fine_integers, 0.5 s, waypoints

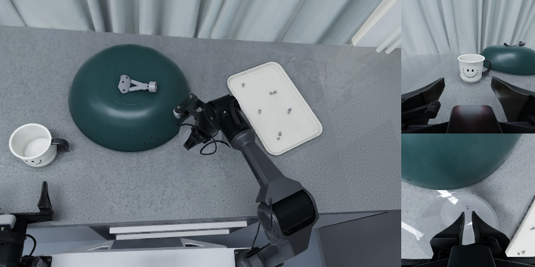R 350 -145 41, 17 4 -98, 70 -71 9, 14. L 184 300 69, 99 3 -12, 3 -100 -2, 100. Camera -4 4 847, 40 -17 -90, -4 -99 16
35040,-14494,4069,28707,11839,2709,1424,18444,30045,6855,-23201,-185,-20661,9980

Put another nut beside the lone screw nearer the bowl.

35176,-14291,2791,29026,11763,2527,1500,18445,30034,6868,-23202,-186,-20662,9980
